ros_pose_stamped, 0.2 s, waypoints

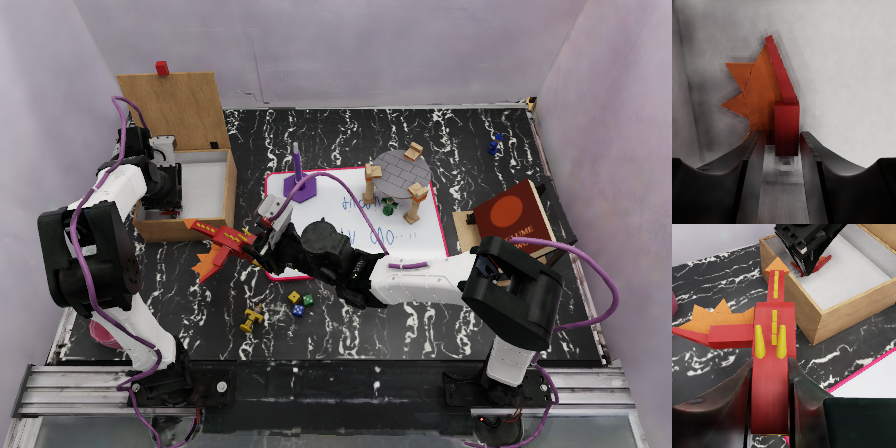R 229 168 188, 44 89 -13, 90 -44 2, 20. L 391 379 67, 48 3 -88, 6 -100 -1, 28. Camera -168 12 930, 51 -1 -86, 0 -100 1
right_pose: {position: {x: 0.2290, y: 0.1683, z: 0.1877}, orientation: {x: -0.637, y: -0.402, z: -0.563, w: 0.342}}
right_gripper: {position: 0.0199}
left_pose: {position: {x: 0.3907, y: 0.3791, z: 0.0672}, orientation: {x: -0.968, y: -0.028, z: -0.248, w: 0.010}}
left_gripper: {position: 0.0284}

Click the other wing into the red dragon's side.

right_gripper: {position: 0.0000}
left_pose: {position: {x: 0.3905, y: 0.3793, z: 0.0712}, orientation: {x: -0.967, y: -0.028, z: -0.253, w: 0.008}}
left_gripper: {position: 0.0292}
